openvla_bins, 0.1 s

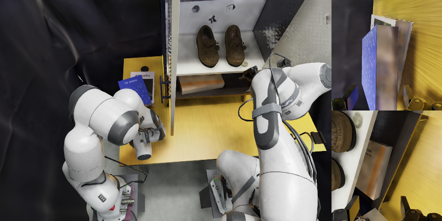R 350 -115 854, -25 -6 97, 40 90 16, 62. L -174 1 1191, -20 -66 73, 15 71 68, 69. Camera 1118, -2 -47 -88

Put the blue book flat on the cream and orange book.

128 128 128 128 128 128 178 129 128 129 129 128 129 200
